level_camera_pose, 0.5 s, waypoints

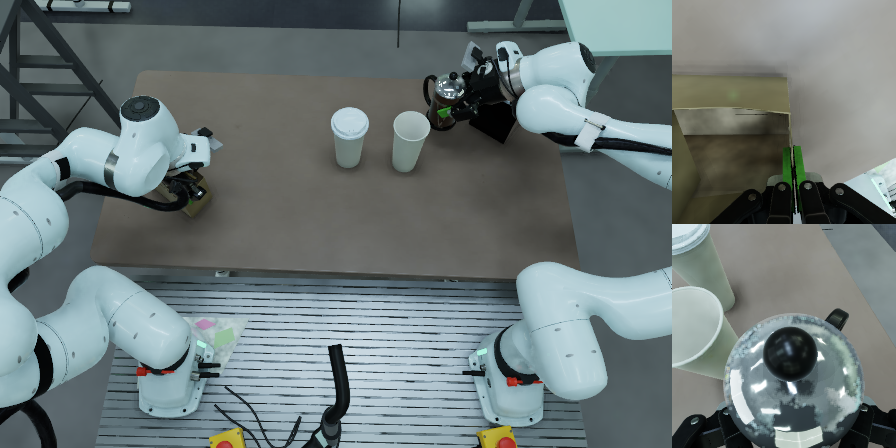R 276 1016 824, -70 68 23, 31 0 95, 73. L -348 1079 584, 0 100 0, 83 0 -56, 4. Camera 1164, 0 90 43, 100 0 0
R569754456430568523531500595073 L413770396500600500583500444004

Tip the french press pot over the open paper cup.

R570755452429567521529500596055
